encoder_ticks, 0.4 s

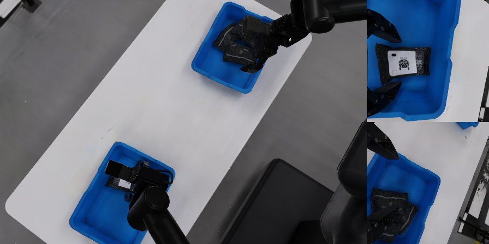R joints -45 -73 63 -108 -74 44 -4, 457 -315 135, 44 25 -86, 50 -86 1, 104. L joints -35 29 -41 -70 91 41 56, 535 242 18, 36 12 -93, 29 -96 -1, 91. Camera 294 275 1298, 16 -23 -96, -83 -56 0
1532,1217,2769,821,1206,2544,2003,104,1646,2374,1586,1249,3081,2511,2684,91

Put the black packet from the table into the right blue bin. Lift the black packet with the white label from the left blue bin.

1532,1217,2769,821,1206,2544,2003,104,1643,2365,1576,1274,3063,2500,2659,90
